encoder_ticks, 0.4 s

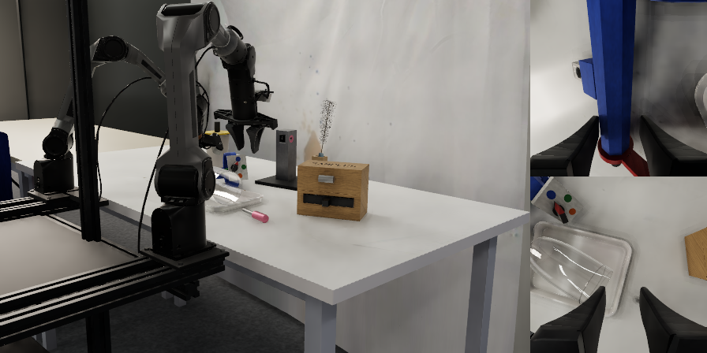R joints 24 91 -68 3 53 12, 308 -102 156, 26 18 -95, 31 -95 -10, 35. L joints -35 114 -67 31 58 -24, 337 210 34, 14 44 -89, -41 -79 -46, 44. Camera -523 -1103 349, 65 73 -20, 75 -66 0
2324,3089,1270,2082,2650,2181,35,1654,3343,1282,2396,2710,1774,44

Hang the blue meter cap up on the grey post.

2318,3093,1277,2095,2660,2178,34,1666,3349,1286,2401,2699,1771,0
